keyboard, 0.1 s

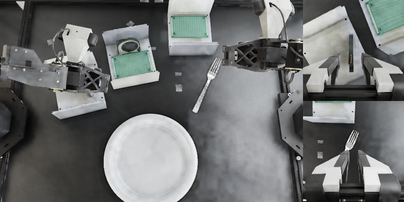R 231 635 315, -16 89 44, 99 14 8, 14. L -169 708 277, 5 94 35, 98 2 -20, 35. Camera 788, 1 96 29, 100 -1 0

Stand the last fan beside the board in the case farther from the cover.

R> x1 L> f2
